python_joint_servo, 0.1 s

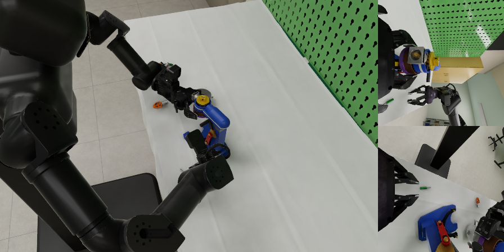R joints -41 -47 68 -94 -5 15 68, 387 -133 78, -21 46 -87, 94 33 -6, 28. L joints -38 47 -89 -81 55 -39 -9, 473 66 165, 56 -83 1, -83 -56 1, 72. Camera 242 -662 1050, 14 60 -79, 97 -23 0
right.servo_j([-0.721, -0.823, 1.179, -1.640, -0.082, 0.258, 1.186])
right.gripper.move(0.028)
left.servo_j([-0.668, 0.821, -1.556, -1.414, 0.953, -0.685, -0.152])
left.gripper.move(0.072)

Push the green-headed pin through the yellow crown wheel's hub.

right.servo_j([-0.710, -0.821, 1.185, -1.623, -0.075, 0.239, 1.174])
left.gripper.move(0.060)
